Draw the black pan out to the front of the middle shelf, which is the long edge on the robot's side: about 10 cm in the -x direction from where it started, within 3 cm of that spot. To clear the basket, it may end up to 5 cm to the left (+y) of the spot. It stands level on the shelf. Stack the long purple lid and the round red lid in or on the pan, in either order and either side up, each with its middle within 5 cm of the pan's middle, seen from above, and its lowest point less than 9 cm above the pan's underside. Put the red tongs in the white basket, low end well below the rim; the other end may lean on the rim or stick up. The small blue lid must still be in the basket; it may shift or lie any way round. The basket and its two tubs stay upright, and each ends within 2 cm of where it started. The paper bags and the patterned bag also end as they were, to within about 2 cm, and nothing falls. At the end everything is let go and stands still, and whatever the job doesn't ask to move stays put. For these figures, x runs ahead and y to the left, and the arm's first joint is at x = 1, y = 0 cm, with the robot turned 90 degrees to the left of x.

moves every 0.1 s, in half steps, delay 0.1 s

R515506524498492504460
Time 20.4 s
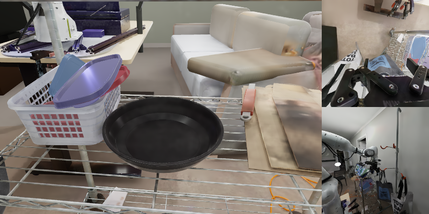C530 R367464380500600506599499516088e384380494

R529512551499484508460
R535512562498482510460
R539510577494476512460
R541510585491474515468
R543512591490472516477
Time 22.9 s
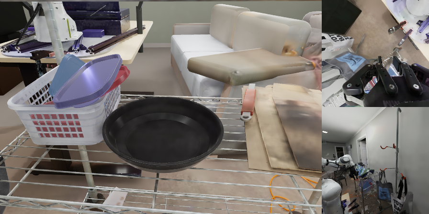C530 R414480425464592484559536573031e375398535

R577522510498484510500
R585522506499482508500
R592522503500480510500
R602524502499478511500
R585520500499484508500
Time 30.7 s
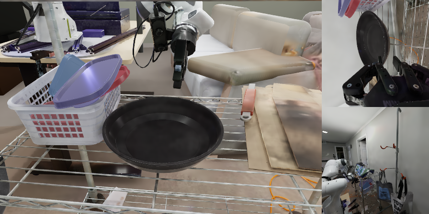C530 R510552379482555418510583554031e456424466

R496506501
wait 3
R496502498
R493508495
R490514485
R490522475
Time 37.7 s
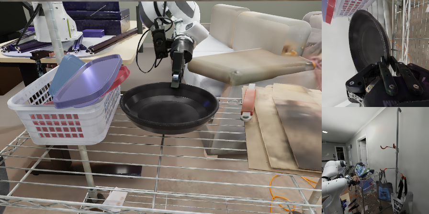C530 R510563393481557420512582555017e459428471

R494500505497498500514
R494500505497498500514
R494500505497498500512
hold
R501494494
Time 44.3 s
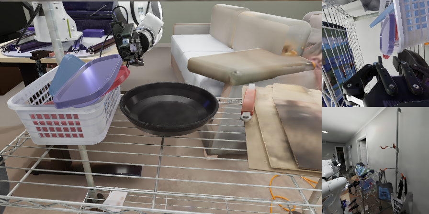C530 R474536395478503402521598498031e458423491

R503512462505494496500
R504514466505494496500
R505514471506494495500
R500510474505494493500
R497508477505494493500
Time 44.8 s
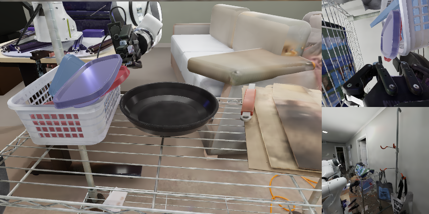C530 R473536390478502402520598497031e458423488

R493506482503494495500
R489506486505494496500
R491506489506494495500
R494508492506494495500
R497508493506494495470
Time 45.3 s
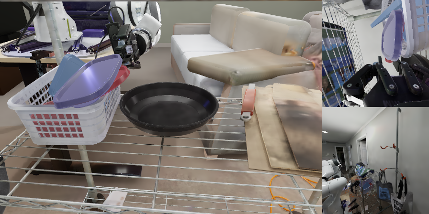C530 R472536388478501402520598497031e458424488

R497506493506496495470
R497506493506496495473
R497506493506496495484
R498504494505496496488
R497500497503496497488
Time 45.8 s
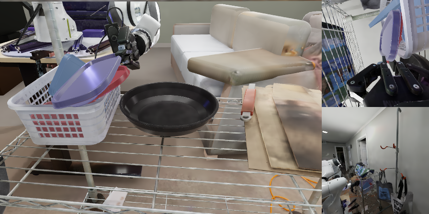C530 R472537387479503402522598498013e458423488

R498498501502498499488
R501496504
R501496504
R501496504
R501496502
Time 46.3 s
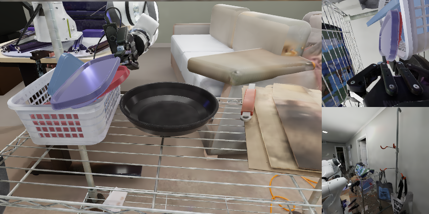C530 R472537387481504402523597500012e458423488

hold
hold
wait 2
R509488505498496507490
R517476512494490512490
R545468515494492521490
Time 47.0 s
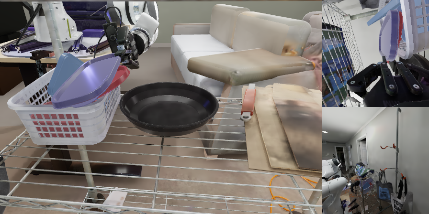C530 R472537388481504402522597500012e458422488

R569464516493496526490
R571466512493500523490
R579474508494508521490
R582482506495514522490
R590490507495516522490
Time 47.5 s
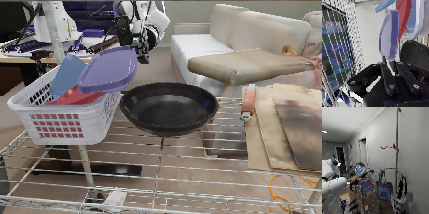C530 R485531390484501401511599499012e458423491

R573500505495514519490
R572510506495512517490
R573516508497512515490
R584518509497512515490
R569518509497512513490
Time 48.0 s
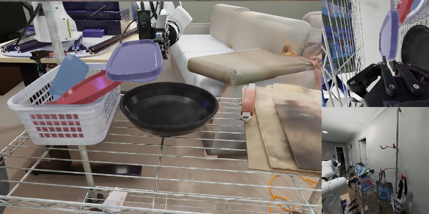C530 R499529392481500402505600499012e459426491

R570520510499510511490
R573524513499508508490
R583524517501508507490
R563524514501508507490
R557544513499510506490
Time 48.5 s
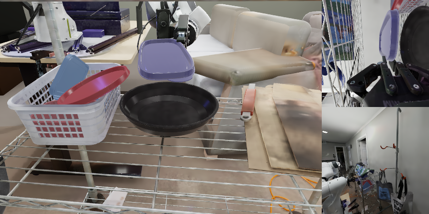C530 R514529394481501402503600500012e462433491

R551566513498510507490
R544572510498510507490
R526592507498508507490
R510600502498510507490
R498590501498510507490
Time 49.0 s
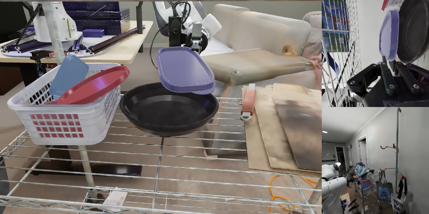C530 R524537397481502402502600501012e465443490

R494584499498510507490
R494574499498510504490
R493566501498510504490
R491554502498510504490
R487548500500510503490
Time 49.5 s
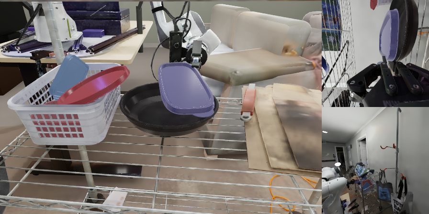C530 R525548396481501402501600501012e467454489

R484544500500510503490
R483542498500510503490
R482542497500510503490
R483540498500510503490
R480540498500510503490
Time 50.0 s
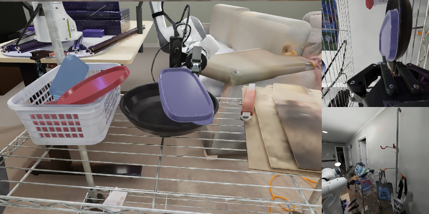C530 R525552396481501402501600500012e467458488

R480540498500510503490
R480536498500510503490
R482532499500510503490
R483528501501510502490
R481526502501510502518
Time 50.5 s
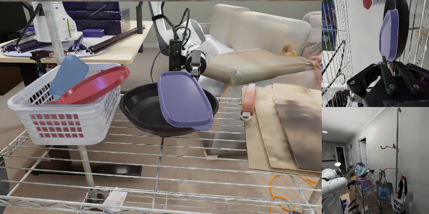C530 R524554395481500402500600500012e467460488

R483524504501510502518
R483524504501510502518
R486522501500508503508
R490516500500506503500
R497510500
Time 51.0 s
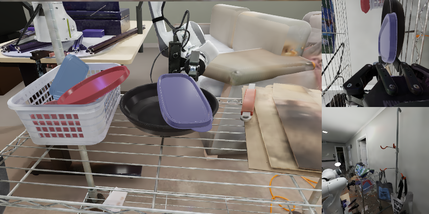C530 R522557395478501402501600500030e467462487

hold
hold
R501496502
hold
hold
